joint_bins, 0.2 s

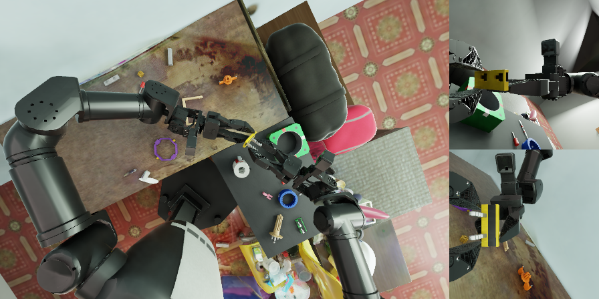R joints 83 -144 -60 -87 -113 13 45, 443 60 178, -13 95 -27, 73 -10 -68, 48. L joints 89 116 48 -100 21 -37 17, 462 94 164, 48 -87 -10, -67 -28 -69, 27. Camera 416 173 819, -8 -7 -99, 66 -75 0

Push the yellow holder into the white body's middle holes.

128 129 128 128 129 128 129 150 128 128 128 128 128 128 128 0
